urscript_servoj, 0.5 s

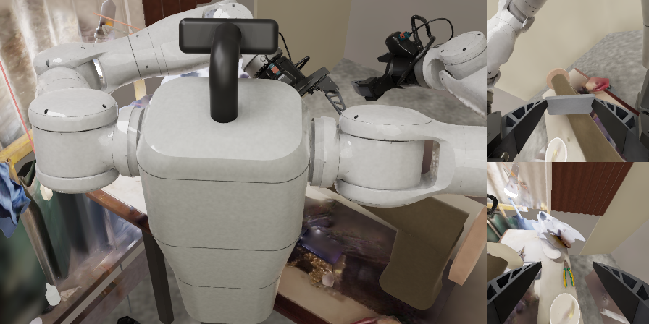R joints -31 8 18 -117 63 14 24, 434 -261 325, 63 56 -54, 73 -66 18, 89. L joints 22 -67 -14 -97 -30 -12 -67, 236 -162 337, -55 -68 -48, -46 73 -51, 83. Camera -574 -55 1093, 69 4 -72, 6 -100 0
servoj([-0.5430, 0.1413, 0.3144, -2.0507, 1.1045, 0.2372, 0.4222]) # right
rq_move(2) # right
servoj([0.3783, -1.1747, -0.2524, -1.6863, -0.5176, -0.2078, -1.1634]) # left
rq_move(20) # left

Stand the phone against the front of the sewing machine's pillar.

servoj([-0.4207, 0.1496, 0.2217, -2.0422, 1.0556, 0.1878, 0.4920]) # right
servoj([0.3964, -1.1434, -0.2908, -1.6447, -0.5617, -0.2431, -1.1529]) # left
rq_move(62) # left
